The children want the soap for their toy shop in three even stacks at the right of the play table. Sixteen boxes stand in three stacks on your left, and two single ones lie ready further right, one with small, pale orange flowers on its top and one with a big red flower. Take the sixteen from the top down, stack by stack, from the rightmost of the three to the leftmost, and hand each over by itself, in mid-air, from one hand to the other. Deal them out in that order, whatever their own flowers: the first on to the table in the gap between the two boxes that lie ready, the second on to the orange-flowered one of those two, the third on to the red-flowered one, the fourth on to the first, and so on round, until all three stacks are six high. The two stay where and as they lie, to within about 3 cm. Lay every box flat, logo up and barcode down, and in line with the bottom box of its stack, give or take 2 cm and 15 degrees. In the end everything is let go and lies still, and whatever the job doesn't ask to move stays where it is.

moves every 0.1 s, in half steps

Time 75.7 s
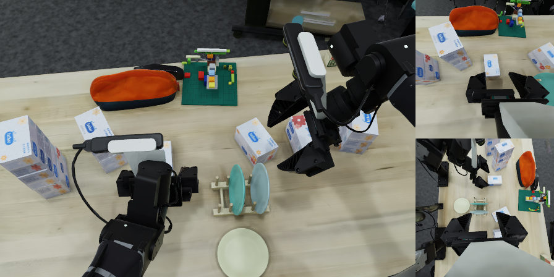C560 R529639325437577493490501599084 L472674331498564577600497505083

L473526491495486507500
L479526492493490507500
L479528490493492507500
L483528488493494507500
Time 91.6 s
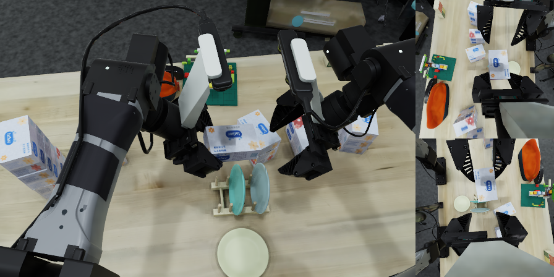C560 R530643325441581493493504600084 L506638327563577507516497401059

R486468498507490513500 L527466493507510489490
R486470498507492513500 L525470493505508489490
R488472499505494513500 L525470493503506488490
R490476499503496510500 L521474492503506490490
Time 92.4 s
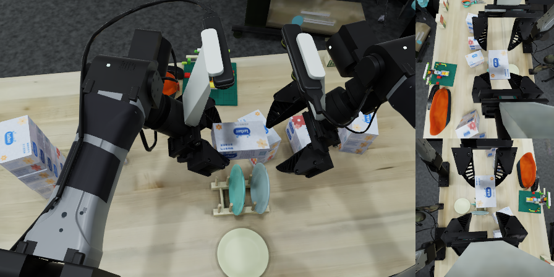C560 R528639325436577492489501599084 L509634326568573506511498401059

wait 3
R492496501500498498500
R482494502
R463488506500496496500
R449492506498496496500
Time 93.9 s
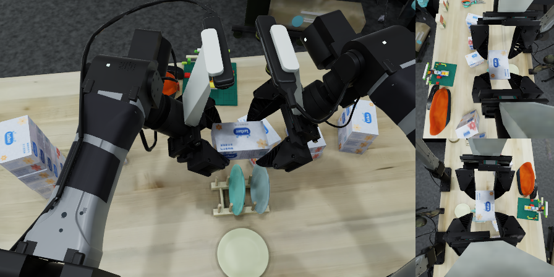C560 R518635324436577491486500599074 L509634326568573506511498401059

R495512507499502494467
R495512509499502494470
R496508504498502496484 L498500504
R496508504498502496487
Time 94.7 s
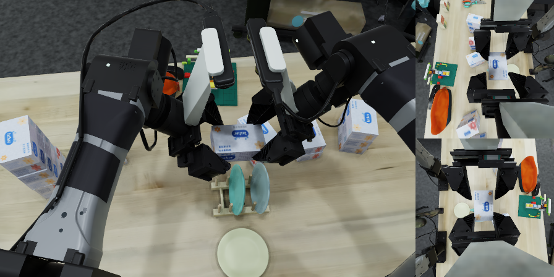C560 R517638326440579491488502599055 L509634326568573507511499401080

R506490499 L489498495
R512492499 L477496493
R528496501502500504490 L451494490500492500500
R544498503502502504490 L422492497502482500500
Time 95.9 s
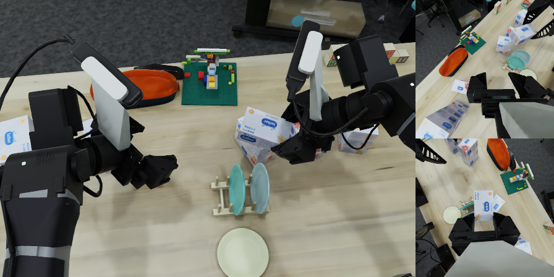C560 R533645335445580523537499593055 L474637330548566558574505433080

R560542525491576495490 L388570507485402492500
R560542525491578493490 L386572509487400492500
R560542525491578493490 L382576513489398493500
R559542527493578493490 L380580512489396493500
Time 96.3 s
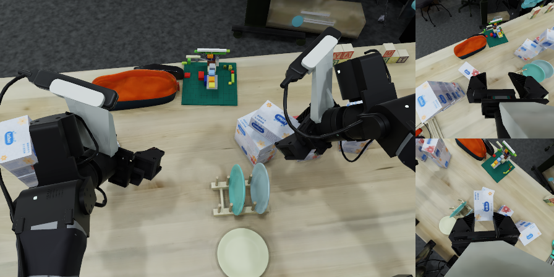C560 R540652341458582538568501573055 L460645334521564574596502471080

R558540525493576493490 L382582515491394495500
R560536523495576493490 L388580515492394497500
R558528521497578494490 L404576513492394497500
R554526518497578494490 L413578508492394499500
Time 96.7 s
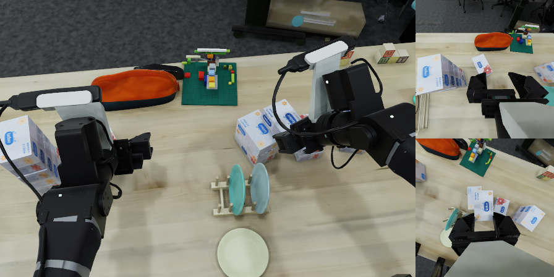C560 R545657345475585547589502545055 L449653339490564576599499514080

R547520513499566494490 L424562497494408501500
R543518513499554494490 L431546490498420504500
R537516508499536494490 L441524485499442506500
R530514505501522494490 L455510487501462506500
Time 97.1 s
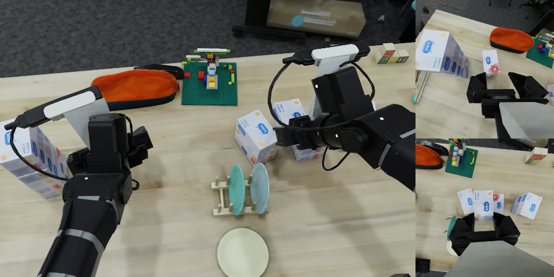C560 R548659347486586550597503523055 L444661340469567567590499543080

R524508503501512494490 L463500490503474508500
R520508502501508492490 L473498491501482508500
R518508500501506492490 L477500491501486508500
R518508500501504492490 L479502492499488506500
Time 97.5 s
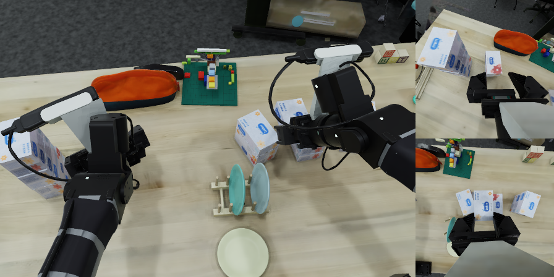C560 R550659347488585551598502520055 L442660339464566566587499548080

R514508500501504492490 L483502492499490506500
R510508499 L487504494500494504500
R506504499 L493504495
R502504498 L496506496
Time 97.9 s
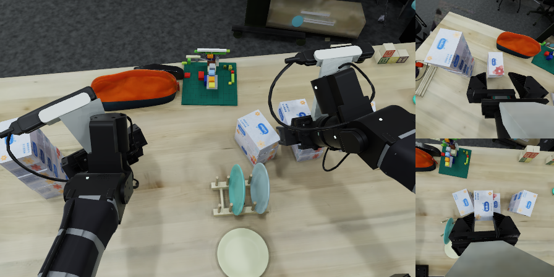C560 R551660347491586551598499518055 L440659339460565565586500552080

L498508496
L500508496
L500508496
L500508496
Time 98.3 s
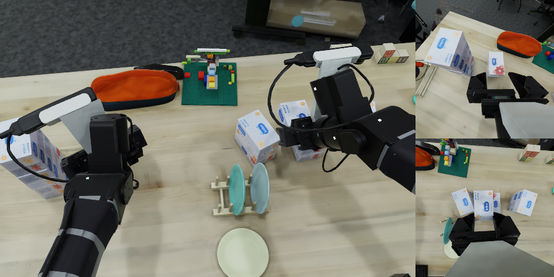C560 R551660347492586551598499518055 L440660338460565565586501552080

L500504498
hold
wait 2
R517502508 L499512508
R536506516 L496524516
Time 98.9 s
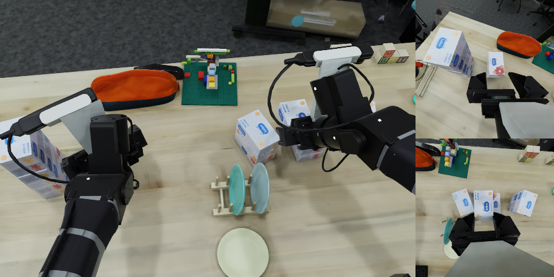C560 R552660348492585551598499518055 L440660339460564566586500552080

R556528522500498502490 L494544521
R570546524 L489558523
R549560512498494502490 L486556520494500499500
R524564503496490502490 L486550517494500499500
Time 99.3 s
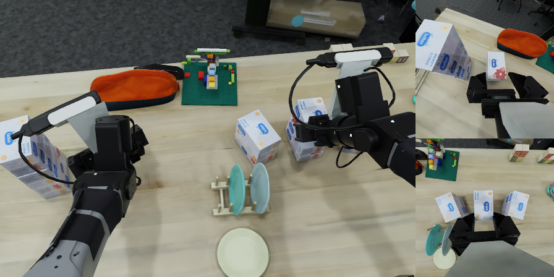C560 R563666352494584554599498514055 L439668344460564565585500552080

R502552496494488501490 L489532511
R499540494494490501490 L491522507
R498520498498494504490 L494512501
R500510500 L494508499
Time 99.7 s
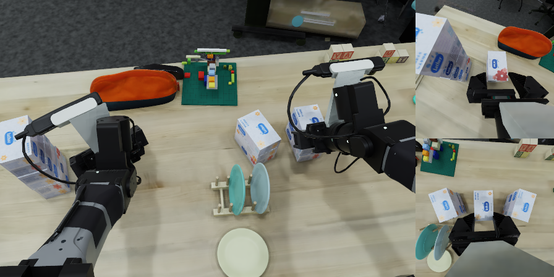C560 R563672352492585553599499517055 L438671345460565565585500552080

R500506500 L496506500
R500504498 L496504500
R500504498 L496504500
R500504498 L496502500
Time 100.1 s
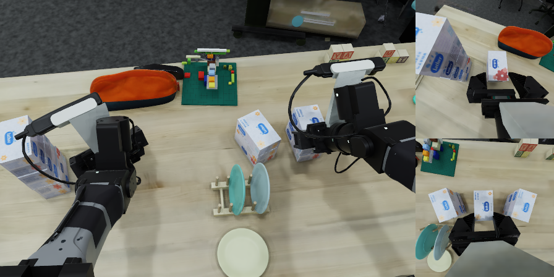C560 R563672352491585552598499517055 L438672345460565565585500552080

L496502500
hold
R498502500498498500536 L500500500498502500462
R500502500498498500536 L500500500500502500462
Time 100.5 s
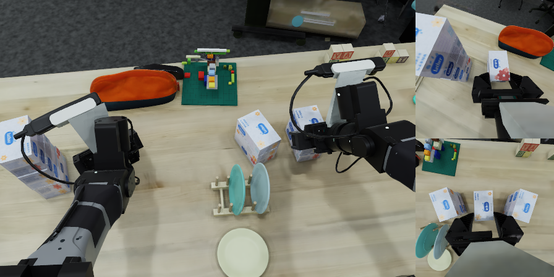C560 R563672352490585552598500519078 L438672345461565565586501552057

R500500500500500500522 L500498500500500500482
L500498500500500500489
L500498500500500500489
L500498500500500500489
R500494496 L502488500
R503488494 L502478498
R504470486 L515448494500510500490
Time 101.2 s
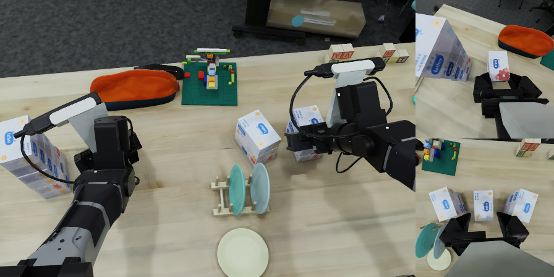C560 R563673351490586551598500519090 L438672344461567564586502551054

R504450478 L529420489502518500490
R504422478 L550400490504540498490
R502398486512500501500 L566380502510558497490
R499390488514500502494 L579368509516572498490
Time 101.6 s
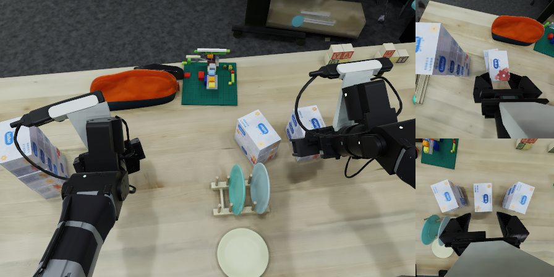C560 R564667344491588547598500519089 L444665338475573563594503534054

R498392486514500502494 L588366508518578498490
R486402482514494504500 L597380499516582498490
R474406479514488504500 L603388496514584498490
R457414475514464504500 L610392492514586498490
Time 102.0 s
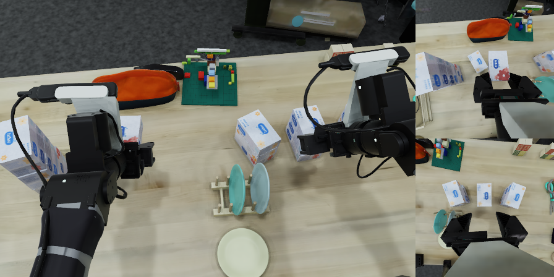C560 R563656340489587548598500522085 L457655335502575566600500497054

R445418474515444506500 L612392493518586498490
R435424470515426506500 L614394491521586496490
R427428466515416508500 L618400487519586496490
R421432465515410508500 L622408486519588496490
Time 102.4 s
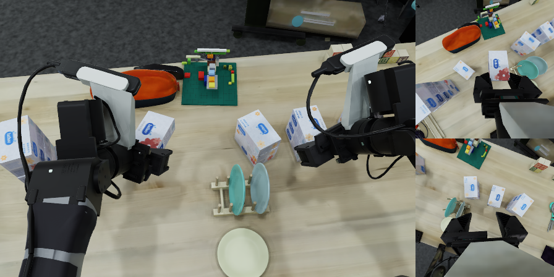C560 R554649335472586542585502553085 L471646331529576559591497459054

R421434467517408510500 L626420486516588498490
R417442470517406512500 L629430482514588498490
R415454470513406512500 L629432482515588496490
R414460474513406514500 L624436486517586494490
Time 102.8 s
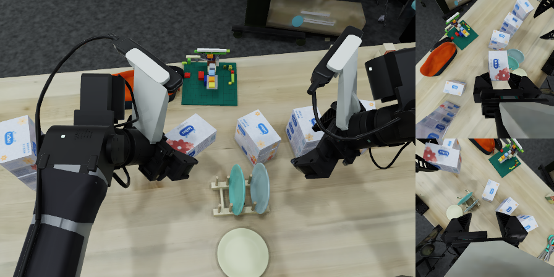C560 R544643329453584527554504584085 L489641328550577539566495425054

R412462476512406515500 L622440488517586494490
R420464481514406518500 L608448488517584492490
R426468481514404518500 L595454493517584492490
R443470487514420518500 L573460496517570490490
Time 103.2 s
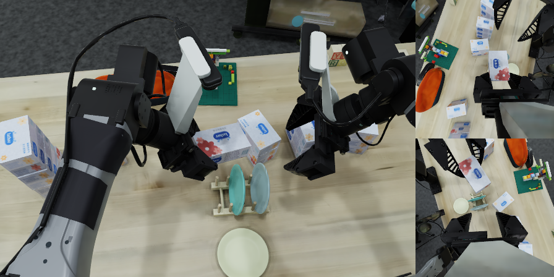C560 R534642326442582501513508599085 L502639326561578514532492406054

R453472493516436518500 L560462501519558488490
R466472494514458516500 L544462501519538488490
R474474495513474514500 L534460502517524488490
R481476494509486511500 L528462497514514487490
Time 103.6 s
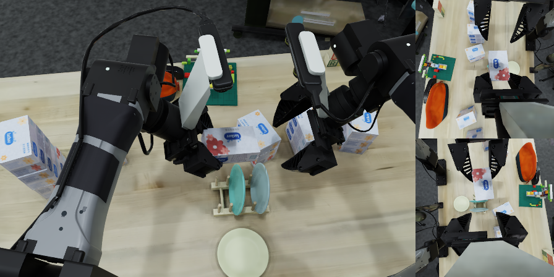C560 R531641326439579493493503600085 L506638326563577507516496401054

R485480492505492509500 L527466497509510489490
R487482492503494506500 L525468497507508489490
R487482492501496506500 L525468497507508489490
R489482495502496504500 L520472498505506491490
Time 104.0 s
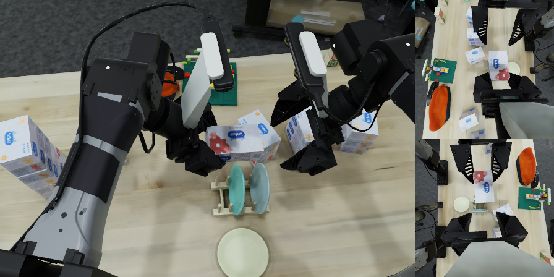C560 R530640326438578493491502600085 L508636326566575507513498401054

R492488497 L514482498503504494490
R496494498 L506490499
hold
hold
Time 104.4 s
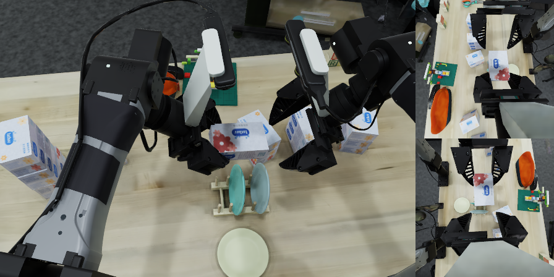C560 R529638326437577493490501599085 L509634326567574507511499401054

hold
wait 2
R488500501500498500500
R476500501
R456498501502496500500
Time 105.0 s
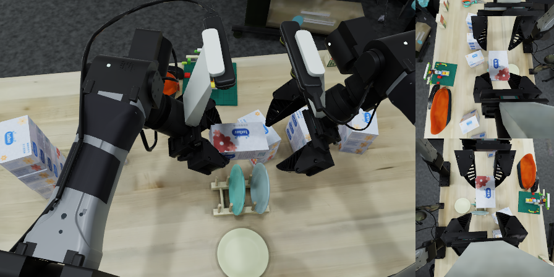C560 R528638325437577492488501599085 L509634326567574507511499401054

R443498502
R445498504
R455500503498506498500
R471502507498508496500
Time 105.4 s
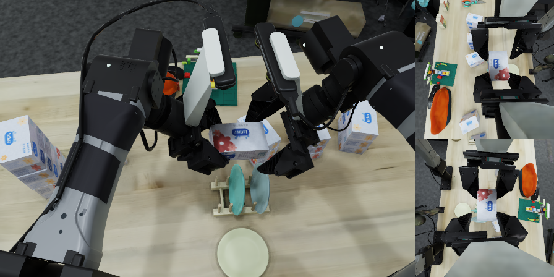C560 R517637323436576490483499599085 L509634326567574507511499401054

R483504510498508496500
R494506513498508496494
R500508516498508496494
R502508514501506494491
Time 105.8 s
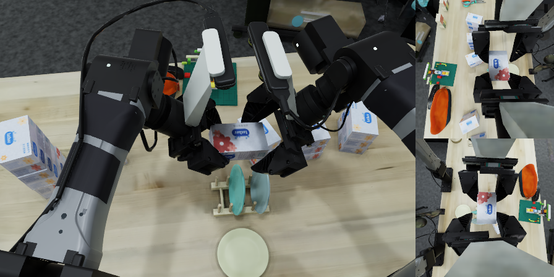C560 R515636322436576489484500599078 L509634326567574507511499401054

R502506514500506496493
R503506512500506496466
R503506510500506496469
R502504502498504498484 L500500504
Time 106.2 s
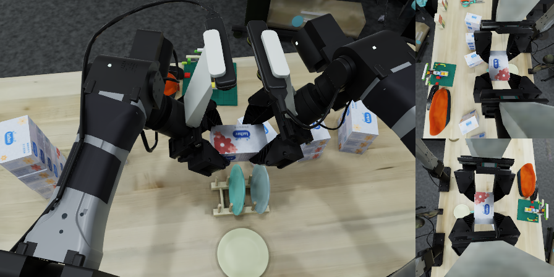C560 R515637324437577491485499599055 L510634325567574506510498401054

R502504502498504498488 L500500504
R502504502498504498488 L500500504502498500528
R502504502498504498488 L500500504502498500528
L498502498498498500516
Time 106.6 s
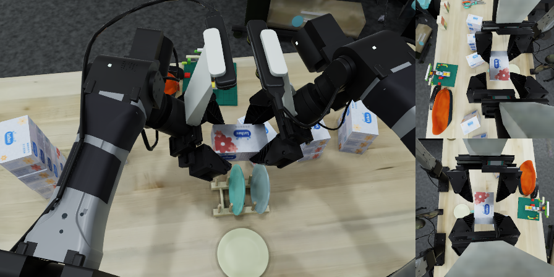C560 R516637324438578492488500599055 L510634326568573507511500401080

L499502494
R508500499 L487498492
R518502502 L477496489
R545504509500504502490 L447496492500490500500
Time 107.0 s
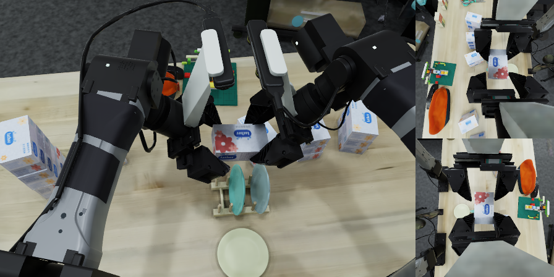C560 R517637325438578492488501599055 L508634326567574506512497401080

R571506516500510500490 L420496497504482498500
R588508522502532500490 L402506493504462496500
R590504522504548500490 L399518488503446494500
R592496525506562499490 L403530489499432494500
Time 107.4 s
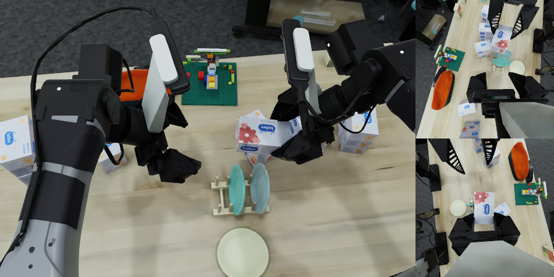C560 R530641331439579504507501600055 L492635328564572526534504406080

R594494527502572498490 L404540491493422491500
R595504531496578496490 L404554493489416491500
R595514533493580495490 L402564495487412490500
R596520537493582495490 L400570499485410490500
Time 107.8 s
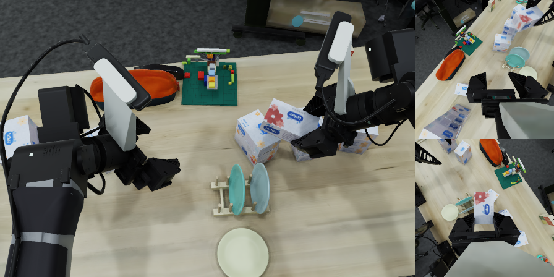C560 R543642338446580527544499590055 L476640330551567554569506428080

R600520538493584495490 L397576500485408490500
R602520540493586495490 L397582504485406490500
R602520540494586495490 L395586506487404490500
R604524540494588495490 L394588508489404491500
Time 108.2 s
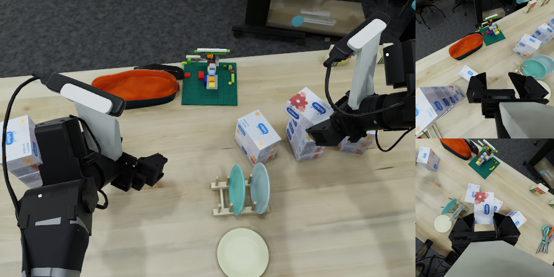C560 R557647346462582543576501564055 L462649333526565571593503463080

R606524540494588495490 L390590508491402493500
R606524538494590495490 L394592510491400493500
R606524538496590496490 L398592511493400495500
R597530531494590495490 L414590510493400495500
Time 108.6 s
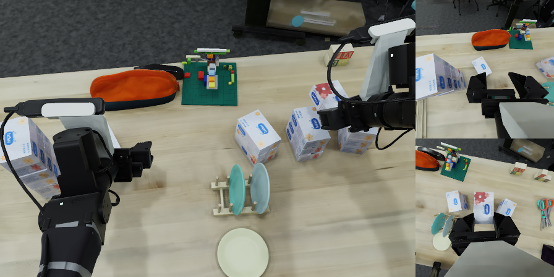C560 R569650353483583553596502528055 L449658339495563578600499507080

R590534526493590495490 L423588503490398497500
R573530516493576495490 L434568495492412501500
R559518513497562494490 L441544491498426504500
R539502509503540494490 L451514490503450506500
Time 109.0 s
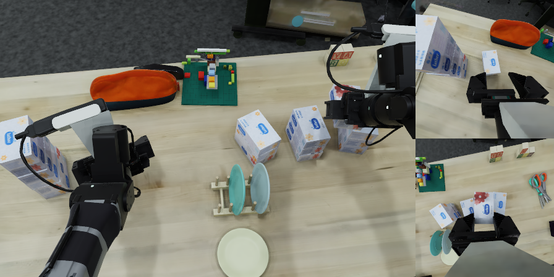C560 R578655355502587550600502493055 L444670339469568567591499542080

R529492507505524494490 L464498494505468507500
R523488507505514493490 L474492495503480506500
R519488506505508493490 L482496498501488506500
R517488506505506493490 L486496498501492506500
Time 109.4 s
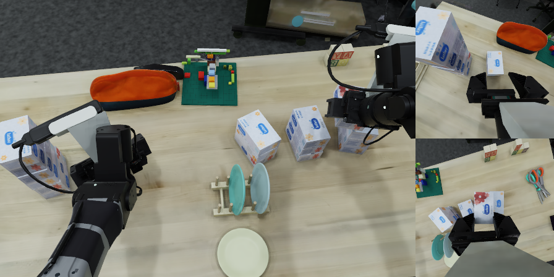C560 R580656355505586550599502487055 L441670339463566565587499550080

R515488506505504493490 L488496499501494506500
R513490506505504493490 L492496499500494504500
R509490505505502494490 L494498499
R506492505
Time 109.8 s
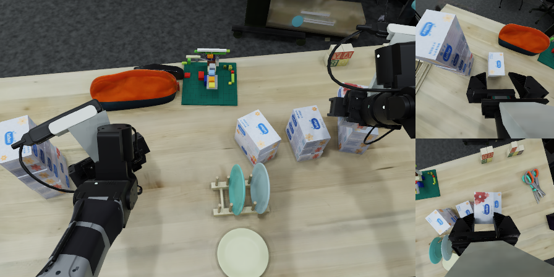C560 R582655356508586551599499485055 L440669339460565564585500552080

R502494502
R500494502
R498496500
R498496500
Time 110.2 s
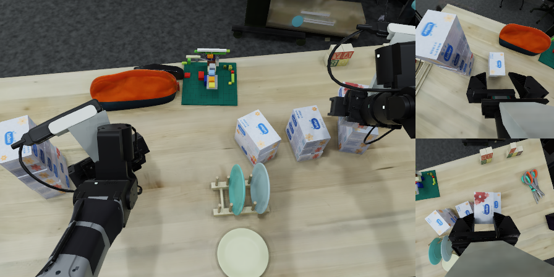C560 R582655356509585551599499484055 L440669339460565564585501553080

R498496500
R498496500
R498496500
R500496500
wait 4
R518500502 L499514506
R538502504 L499526512502502500500
R558520507500496502490 L496542520
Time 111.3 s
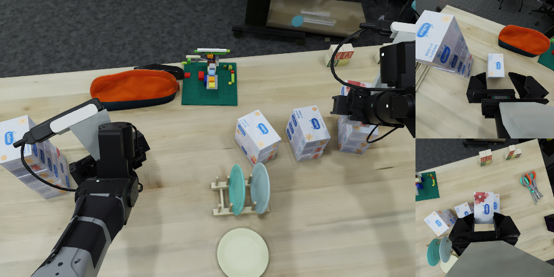C560 R585654358509584553599499484055 L440669342460564566585499553080

R572536506498494504490 L492560517
R553560498494492503490 L493572505492504499500
R526582487490490503490 L490574497490504501500
R502580484487490505490 L489560489490502501500
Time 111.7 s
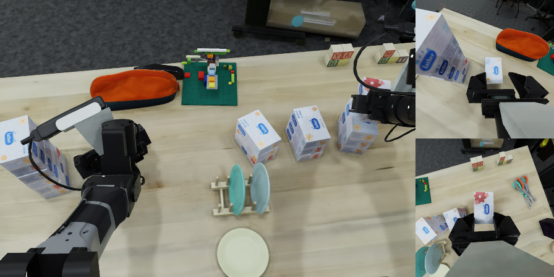C560 R595657360510582556599498484055 L439673348459560569585497552080

R494570483485492506490 L492562479486502500500
R495554487487496505490 L495560471484502498500
R497548490489496505490 L495558469482502498500
R498548486487498505490 L496558467482502498500
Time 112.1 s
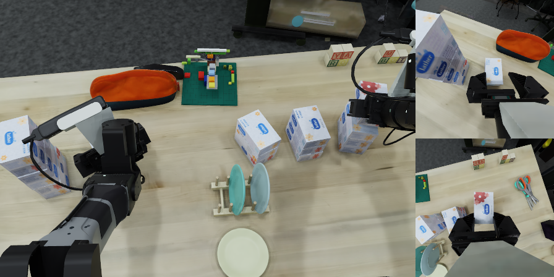C560 R595659360509582557599498487055 L439674349459559569585498553080

R498548486487498505490 L495556469484502498500
R498546486487498505490 L495556469484502498500
R498546486487500507490 L495554469484502496500
R497538488489500505490 L499550470484502496500
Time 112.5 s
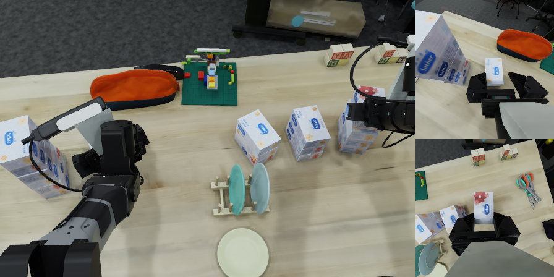C560 R595662359508583555599499487055 L438674348458559569585499552080

R499524492494500503490 L503550472485502494500
R498510496496500502536 L505548472485502494461
R500502500498500502536 L507546475487502494461
R500500500500500500521 L514542480489506493483
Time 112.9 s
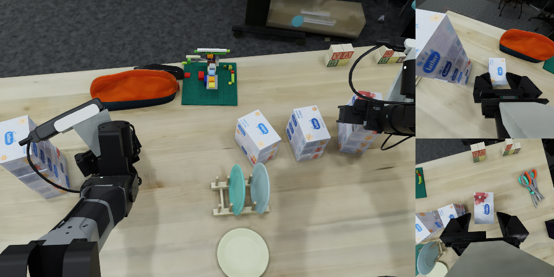C560 R594665358507585552599500487089 L436674347456559568584500554054

L516542480489506493489
L518542480489506493489
L518542480487506492489
R500492496 L518532480487506492490
R499484492 L521522478489506493490
